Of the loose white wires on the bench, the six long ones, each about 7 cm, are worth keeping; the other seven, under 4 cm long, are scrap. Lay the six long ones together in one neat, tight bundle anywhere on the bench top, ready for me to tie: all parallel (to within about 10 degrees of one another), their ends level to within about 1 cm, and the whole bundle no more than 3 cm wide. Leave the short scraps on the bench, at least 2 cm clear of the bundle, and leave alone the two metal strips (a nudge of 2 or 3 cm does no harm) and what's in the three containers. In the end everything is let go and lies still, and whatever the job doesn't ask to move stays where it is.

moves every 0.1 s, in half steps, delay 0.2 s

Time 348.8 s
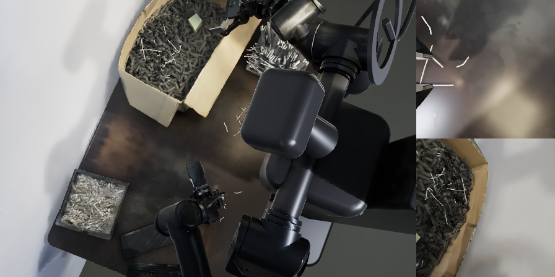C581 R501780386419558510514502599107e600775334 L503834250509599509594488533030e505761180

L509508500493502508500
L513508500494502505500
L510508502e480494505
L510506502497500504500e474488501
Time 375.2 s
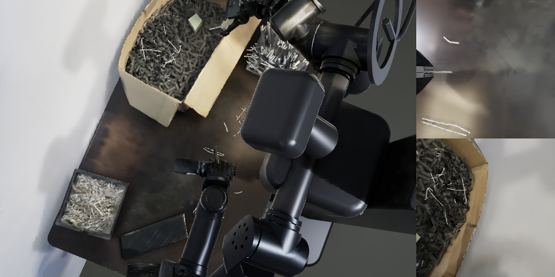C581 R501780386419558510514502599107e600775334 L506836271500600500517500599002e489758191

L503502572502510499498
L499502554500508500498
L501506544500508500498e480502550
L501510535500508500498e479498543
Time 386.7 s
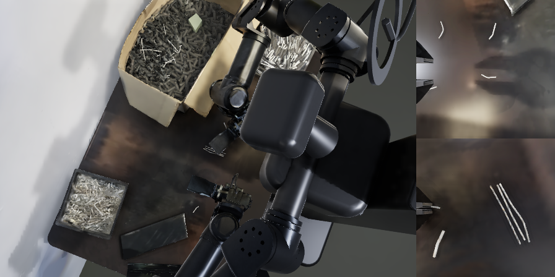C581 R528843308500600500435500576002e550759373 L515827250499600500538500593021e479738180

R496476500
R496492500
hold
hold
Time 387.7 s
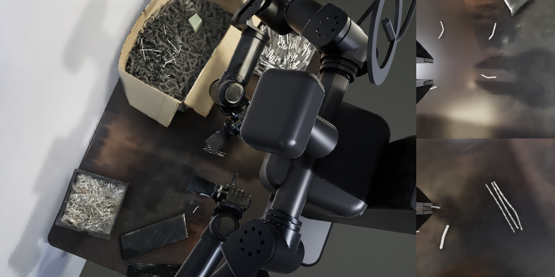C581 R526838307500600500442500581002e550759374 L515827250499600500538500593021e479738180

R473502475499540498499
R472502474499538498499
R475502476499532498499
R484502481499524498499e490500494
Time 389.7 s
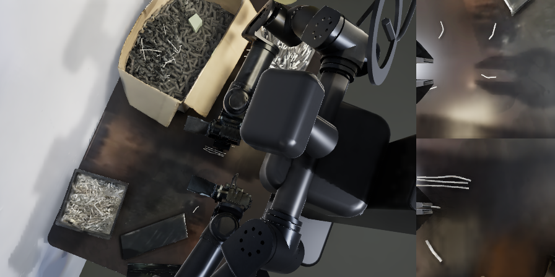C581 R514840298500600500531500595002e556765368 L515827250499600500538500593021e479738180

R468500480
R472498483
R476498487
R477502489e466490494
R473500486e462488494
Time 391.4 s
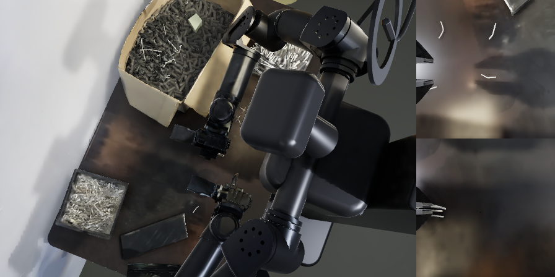C581 R503842291501600500531500595002e542762363 L515827250499600500538500593021e479738180

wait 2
R502500499501500502514
R502500499501500502510
R503500496500500500507
hold
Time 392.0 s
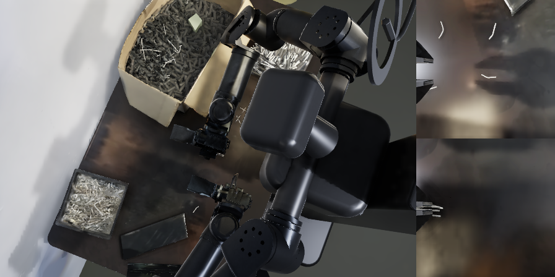C581 R502842292500600500531500595008e541762364 L515827250499600500538500593021e479738180

hold
hold
R503488505500492500500
R506474508500484500500
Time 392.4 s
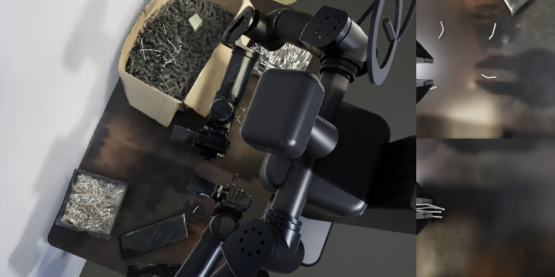C581 R503842291500600500531500595011e541762364 L515827250499600500538500593021e479738180

R514470524500472500507
R522472536501464502507
R531482551501462502509e492454553
R538488557501464502506e500452555
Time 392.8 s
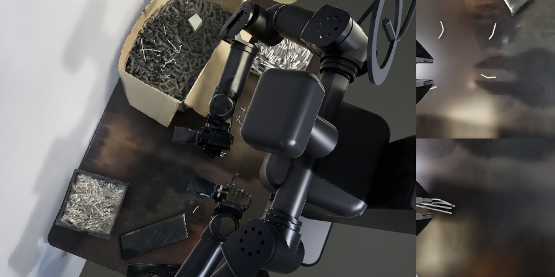C581 R506838294501600500517500599015e541759367 L515827250499600500538500593021e479738180

R522494545501478502500
R523498542501478502500
R535498550500470500500
R532498543502478499500
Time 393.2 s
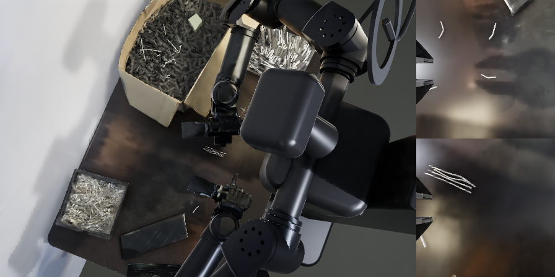C581 R513836303500600500495500600022e541752376 L515827250499600500538500593021e479738180

R529498546501478502500
R539500550498470501500
R531500545502478499500
R524500537502478499500
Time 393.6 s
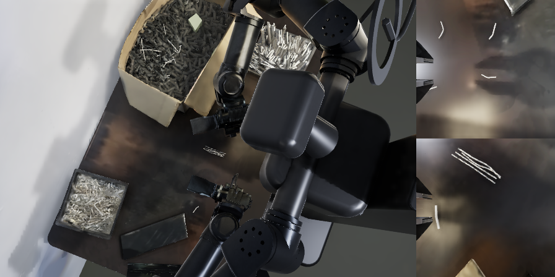C581 R520837311500600499476501597022e544747382 L515827250499600500538500593021e479738180

R525500534500474500500
R526502536500478500500
R521504530501476502500
R516504524500472500500
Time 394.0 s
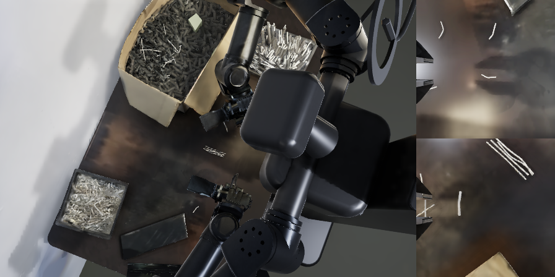C581 R526837320500600500458500591022e546743386 L515827250499600500538500593021e479738180

R512502516500476500500
R507502514501474502500e498498501
R510504511500470500500
R504502505499478498500
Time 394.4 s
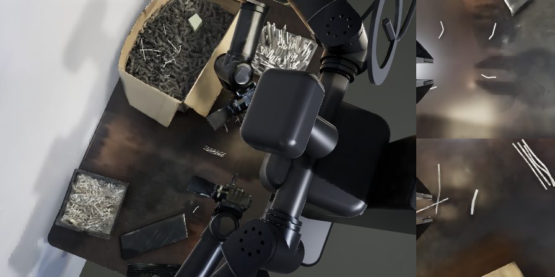C581 R529838324499600500441499581022e546741388 L515827250499600500538500593021e479738180

R502502504500476500500
R500506504500468500500
R504504503500476500500
R501504502500482500500
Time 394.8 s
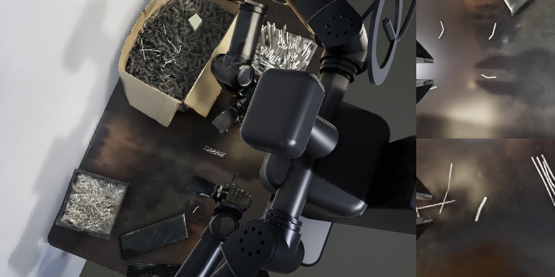C581 R530839325500600500429500571022e545741387 L515827250499600500538500593021e479738180

R503506501500480500500
R500502500500488500500
hold
hold
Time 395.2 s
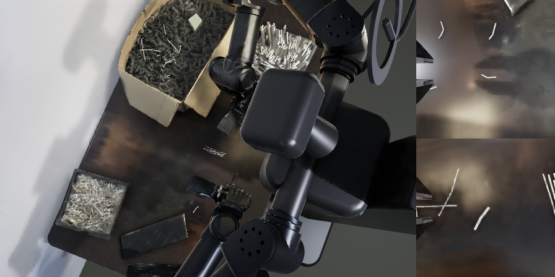C581 R531841325500600500420500560022e542740386 L515827250499600500538500593021e479738180

hold
R502504499500498500488
R503510496500498500488
R505514496500498500491
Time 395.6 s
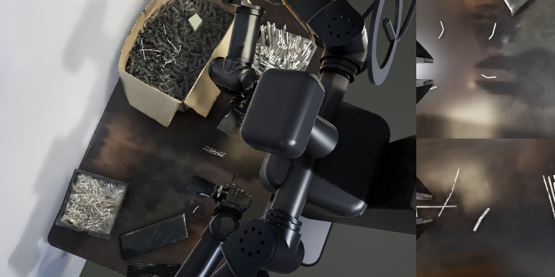C581 R531841325500600500420500560021e542740386 L515827250499600500538500593021e479738180

R505516497
R504514498
R502512499
R500508500
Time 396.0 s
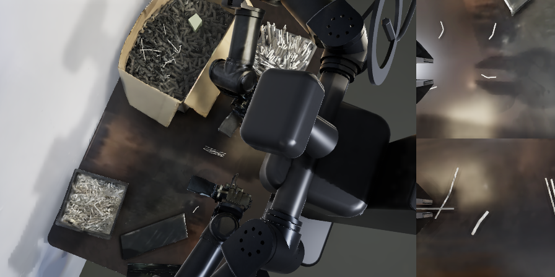C581 R531843325500600500419500558010e542741385 L515827250499600500538500593021e479738180

R502506499
R502504499
hold
R500502500500502500491
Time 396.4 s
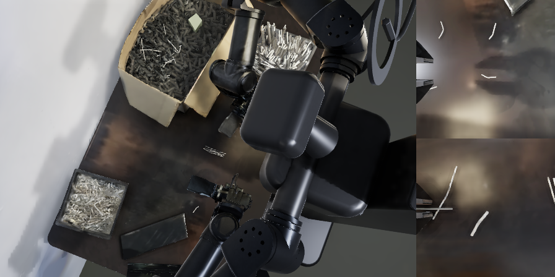C581 R531844325500600500419500559010e541742385 L515827250499600500538500593021e479738180

R500502500500502500491
hold
hold
hold
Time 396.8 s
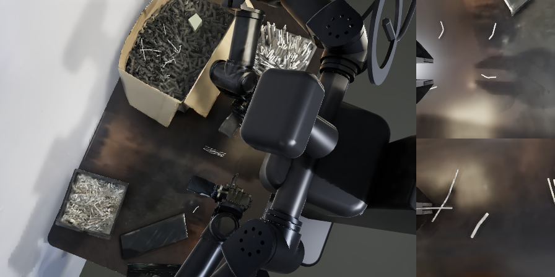C581 R531844324500600500419500559002e542742385 L515827250499600500538500593021e479738180

hold
R498494501
R498484501
R498472501
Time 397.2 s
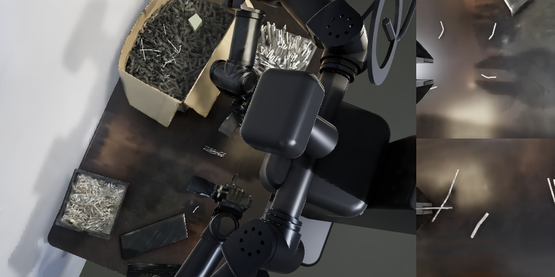C581 R531844325500600500419500559002e542742385 L515827250499600500538500593021e479738180

R496464500
R494458501
R494454501
R493470503
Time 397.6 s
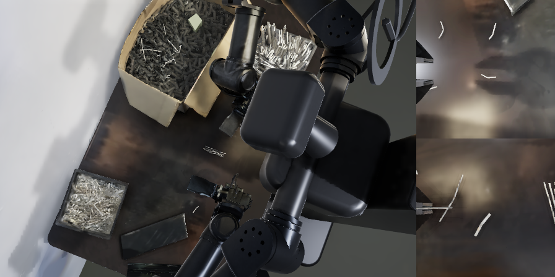C581 R532839324501600500419500559002e542740386 L515827250499600500538500593021e479738180

R495488503e508500503
R496496502e507506501
hold
hold
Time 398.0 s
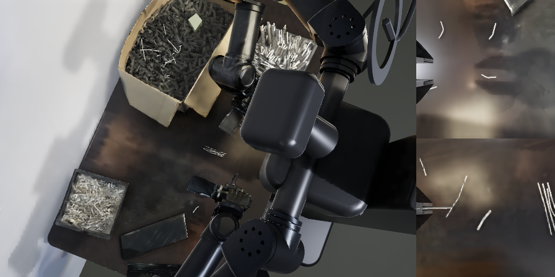C581 R531834325500600500419500559002e542738387 L515827250499600500538500593021e479738180

hold
hold
R496504497492504506499
R492508497484510512499
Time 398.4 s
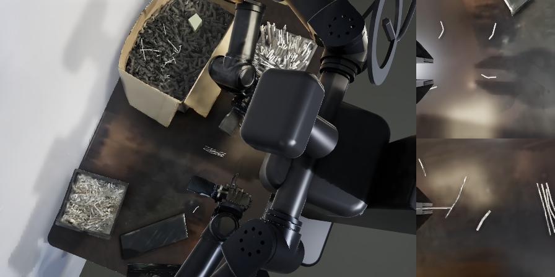C581 R531834325500600500419500559002e544738388 L515827250499600500538500593021e479738180

R496508497480514514499
R499508498478516515499
R504510498477516518499
R505510502477518518499
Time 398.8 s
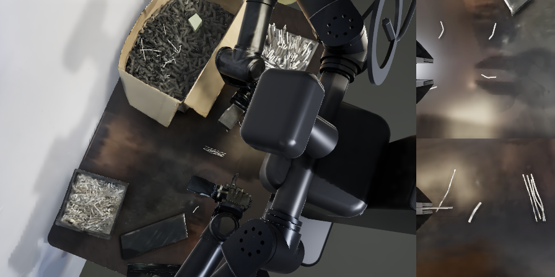C581 R527836324487598487424499566002e554737393 L515827250499600500538500593021e479738180

R512508501477518518499
R510508502479516517499
R514508502479516517499
R509508505481516520499e572496503
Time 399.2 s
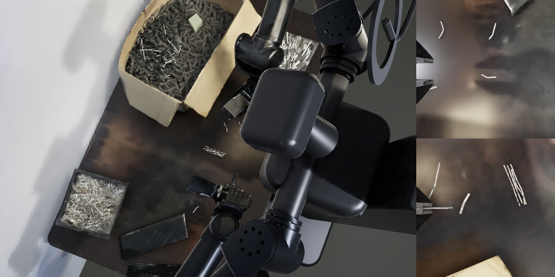C581 R526837323470592474433499574002e568734397 L515827250499600500538500593021e479738180

R515510508483516519499
R516510506482518518499
R516508506483518519499
R517508507484516521499
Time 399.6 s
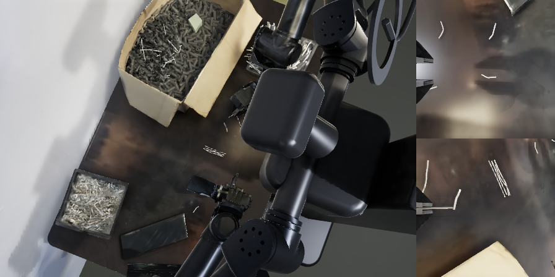C581 R525837324453582467441499580002e579734398 L515827250499600500538500593021e479738180

R519508507486514518499
R519510507488512517499
R514508502494506510499
R513510500
